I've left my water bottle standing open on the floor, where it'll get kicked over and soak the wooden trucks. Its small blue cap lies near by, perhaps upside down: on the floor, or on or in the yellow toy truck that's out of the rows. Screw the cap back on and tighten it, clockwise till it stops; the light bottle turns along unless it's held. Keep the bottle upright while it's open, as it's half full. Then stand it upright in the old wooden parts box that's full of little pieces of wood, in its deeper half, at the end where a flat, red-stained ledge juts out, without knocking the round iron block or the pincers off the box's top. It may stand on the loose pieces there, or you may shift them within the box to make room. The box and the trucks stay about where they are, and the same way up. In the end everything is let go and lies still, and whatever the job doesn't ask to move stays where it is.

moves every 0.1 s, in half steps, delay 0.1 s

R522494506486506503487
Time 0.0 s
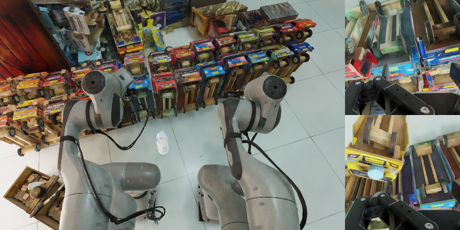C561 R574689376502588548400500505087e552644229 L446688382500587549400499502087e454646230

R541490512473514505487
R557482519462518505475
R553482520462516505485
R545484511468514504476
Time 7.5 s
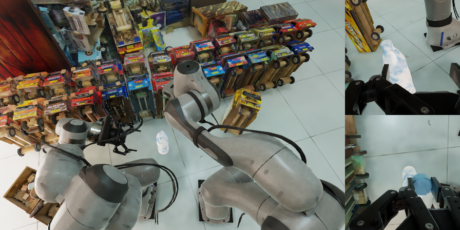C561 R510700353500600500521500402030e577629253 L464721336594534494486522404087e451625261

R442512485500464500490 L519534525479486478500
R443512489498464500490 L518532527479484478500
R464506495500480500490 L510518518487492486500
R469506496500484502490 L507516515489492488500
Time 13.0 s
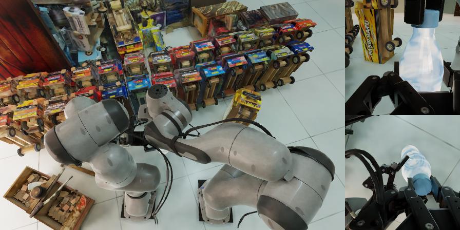C561 R487722347499600500568501426030e572622268 L492738347600508506506500400060e445621306

R502512500500594498490
R504512499500610498490
R504510499500608500490
R504510497500560500490
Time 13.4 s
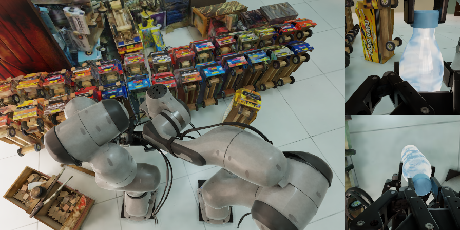C561 R487722347500600500508500400030e569623265 L491738347600508506506500400060e445621306

R502506498500514498490
R502506500
R502506500
R502506500
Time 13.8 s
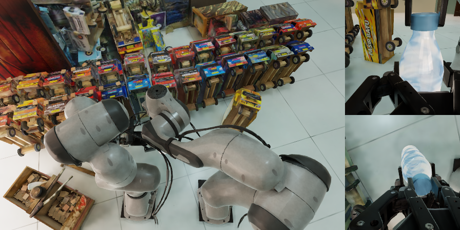C561 R487722347500600500492500400030e567623263 L491738347600508506506500400060e445621306

R502506500
R502506500
R502506500
R502506500
R502506500
R502506500
R502506500
R502506500
R502506500500540500490
R502506500500582500490
R502504500502596498490
R502500500502594500490
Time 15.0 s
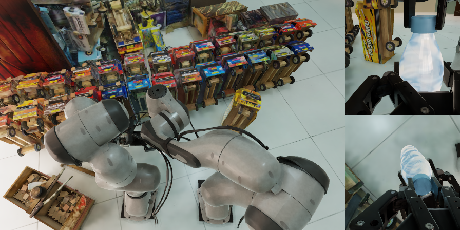C561 R487723347500600499454499411030e565623261 L491738347600508506506500400060e445621306

R502500500502594500490
R502500500502596500490
R500500500502596498490
R500500500500596500490
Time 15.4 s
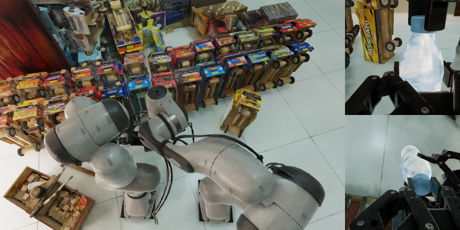C561 R487723347500600500407500464030e560625256 L492738347600508505505500400060e445621306

R500500500500596500490
R500500502502596500490
R500500500502556500490
R500500498500514500490
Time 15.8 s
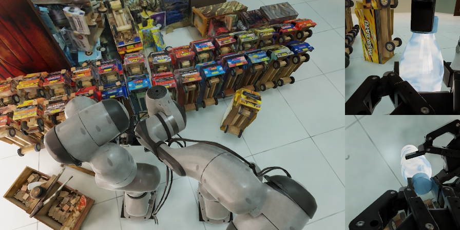C561 R487723347500600500404500528031e555627252 L492738347600508505505500400060e445621306

hold
hold
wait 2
R500500498500536500490
R500500498500570500490
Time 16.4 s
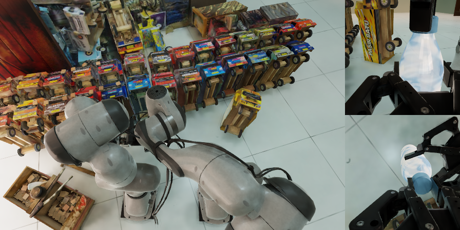C561 R487723347500600500406500535031e553627251 L492738347600508505505500400060e445621306

R500500500500584498490
R500500498500582498490
R500498498500548500490
R498498500502512500490
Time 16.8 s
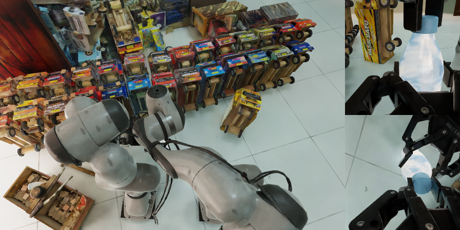C561 R487723346500600499438500578031e549629248 L492738347600508505505500400060e445621306

hold
hold
hold
R498498500500500500519
R498496500500500500519
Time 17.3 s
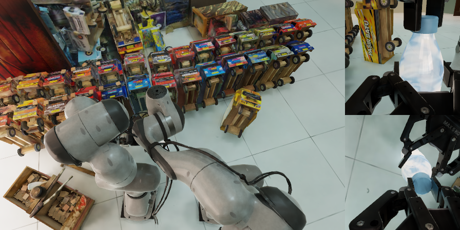C561 R487723346500600500440500580031e548630247 L492738347600508505505500400060e445621306

R498492500500500500519
R502488500500500498514
R506462501500500498505 L500498500
R509436502
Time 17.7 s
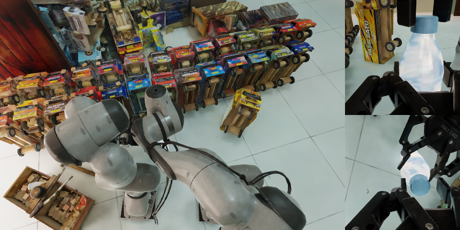C561 R486721346499600500439500580050e548630246 L492738347600508505505500400060e445621306

R508442500 L500496500
R532458506 L500488500
R554464514 L500480500
R553462512 L500476500
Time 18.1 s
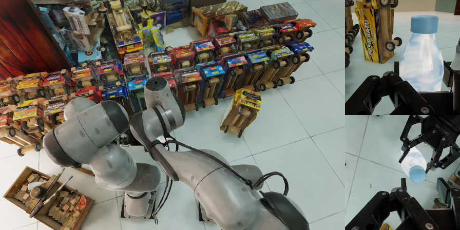C561 R489711347500600500440500580050e549631244 L492738347599509505505500400060e445620303

R538472505 L480454502
R529482504 L462440501
R536480507 L449424502
R527484503 L469446498
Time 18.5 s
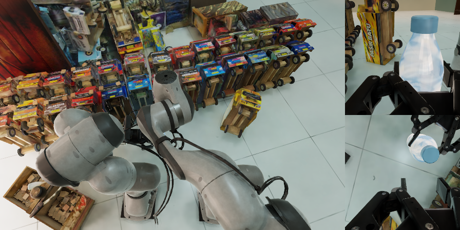C561 R496705348499600500440500580050e551633242 L487731348599510506506500400060e444620291

R527486503 L470454494
R531484504 L464448495
R540478504 L446428496
R527486503 L464446493
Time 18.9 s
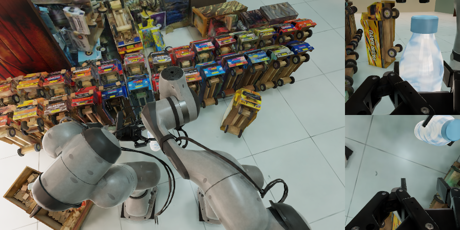C561 R501702349499600500440500580050e551633240 L480722348599510506506500400060e444620279

R527488503 L469456488
R532486506 L461454489
R542480506 L442434487
R527486503 L461452487
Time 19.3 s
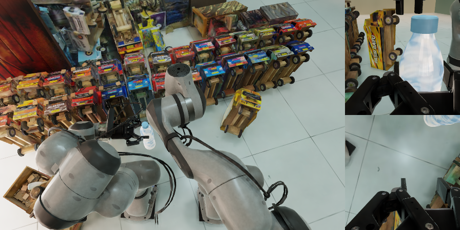C561 R505699350499600500440500580050e552634239 L472714347599509506506500400060e446622271

R527490503 L468458484
R532488506 L460456483
R542482508 L439440479
R529488504 L460456481
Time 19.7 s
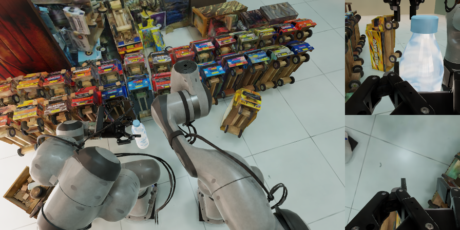C561 R510697351499600500440500580050e552635239 L464706345599509506506500400060e447623267

R534488506 L467464480e511500496
R545484511 L461460477e510500500
R547482513 L439448469498496498490
R534486509 L438448467498492498490
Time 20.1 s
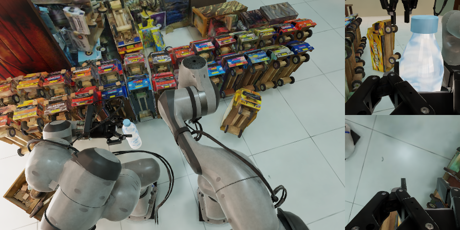C561 R517694353499600500440500580050e552635238 L455699342599509507507500400060e449623266

R517496503 L446456466500486498490
R511498502 L446456464500484498490
R506500501 L443458460500482498490
R506500501 L445458458500482498490
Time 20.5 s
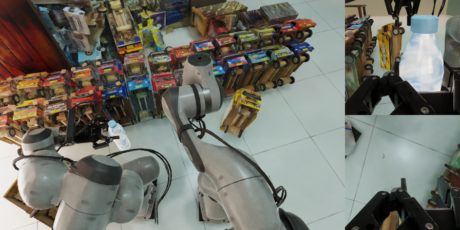C561 R519693353499600500439500580050e552635239 L443692337598509518518500402060e452624261

R506500501 L447464458498482498490
R506500501 L448464455498482498490
R506500501 L448468451499482496490
L448470451499482496490
